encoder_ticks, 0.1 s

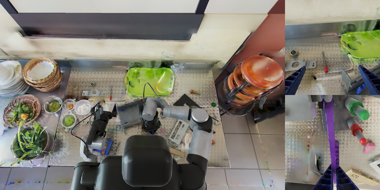R joints -82 -40 77 -97 -93 89 -32, 265 -91 53, -24 -8 -97, 30 -95 1, 7. L joints 11 11 0 -134 18 40 94, 441 214 151, 96 -16 -25, -16 -99 2, 103. Camera 44 -2 1171, 41 -2 -91, 0 -100 2
1110,1595,2925,941,985,3059,1687,7,2176,2170,2051,520,2248,2502,3121,103

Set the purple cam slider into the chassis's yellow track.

1105,1604,2923,964,982,3063,1674,0,2176,2170,2051,520,2248,2502,3121,103
